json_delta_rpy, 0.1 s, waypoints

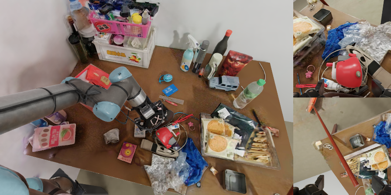R 372 -372 434, 47 -1 -88, 3 100 1, 88. L 480 113 118, 4 -59 -81, -89 35 -30, 87. Camera 231 5 809, 42 30 -86, 58 -81 0

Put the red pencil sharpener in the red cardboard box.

{"left": {"position": {"x": 1.3, "y": -15.4, "z": -20.4}, "rotation": {"roll": -0.3, "pitch": 0.6, "yaw": 0.0}}}
